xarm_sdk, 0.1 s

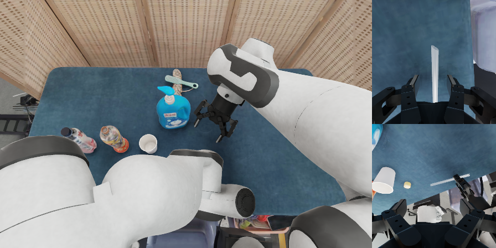R 401 -51 212, -55 34 -76, -53 -85 1, 85. L 198 -50 30, 6 31 -95, -99 17 -1, 44. Camera 158 2 881, 37 3 -93, 10 -99 1
right.set_servo_cartesian([400.5, -51.2, 211.6, 179.6, 40.2, -32.2])
right.set_gripper_position(850)
left.set_servo_cartesian([198.5, -50.1, 29.5, -179.5, 18.3, -99.4])
left.set_gripper_position(445)

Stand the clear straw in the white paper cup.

right.set_servo_cartesian([400.5, -51.2, 211.6, 179.6, 40.3, -32.2])
left.set_servo_cartesian([193.1, -61.0, 18.8, -180.1, 16.6, -99.1])
